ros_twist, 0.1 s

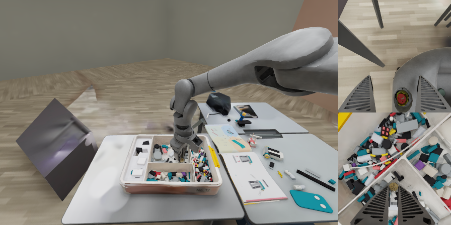R 534 -28 31, 16 -1 -99, -74 66 -13, 22. L 204 265 -206, 35 0 -94, 0 -100 0, 119. Base. Camera 42 24 590, 86 1 -50, 2 -100 0

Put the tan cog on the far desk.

right_twist: {linear: {x: -0.014, y: -0.005, z: -0.008}, angular: {x: 0.00, y: 0.00, z: 0.00}}
right_gripper: {position: 0.017}
left_twist: {linear: {x: 0.000, y: 0.000, z: 0.000}, angular: {x: 0.00, y: 0.00, z: 0.00}}
left_gripper: {position: 0.119}
cmd_vel: {linear: {x: 0.000, y: 0.000}, angular: {z: 0.00}}
